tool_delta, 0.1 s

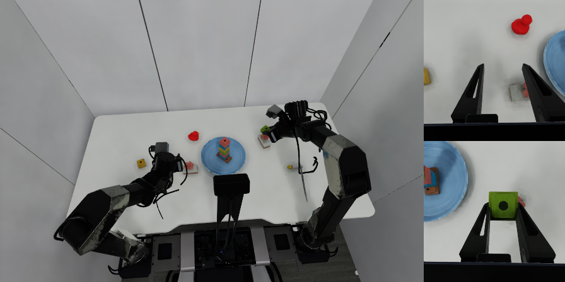R 218 749 559, -47 72 52, 75 1 66, 31. L -168 772 454, 6 51 86, 100 -10 -1, 51. Camera 878, -1 83 56, 100 1 0

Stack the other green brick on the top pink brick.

R515473497503502496486 L497475501508497496501
